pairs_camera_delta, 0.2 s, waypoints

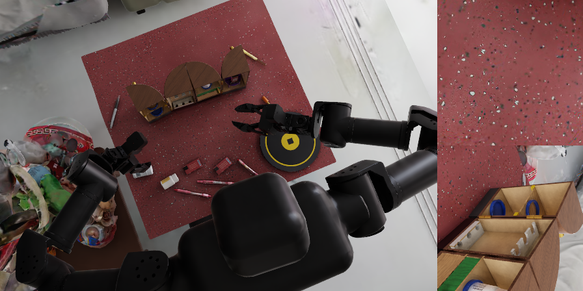R 63 -98 1173, -86 -15 49, 24 -96 13, 39. L -275 46 1263, 30 -2 95, 60 78 -17, 53. Camera 1349, 0 -13 -99

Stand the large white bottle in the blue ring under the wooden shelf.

R: position x=+0 y=+0 z=+0 rotation rx=+0.0 ry=+0.1 rz=+0.0 grip=-1 | L: position x=+1 y=+11 z=+0 rotation rx=-2.0 ry=-5.5 rz=+7.8 grip=+1
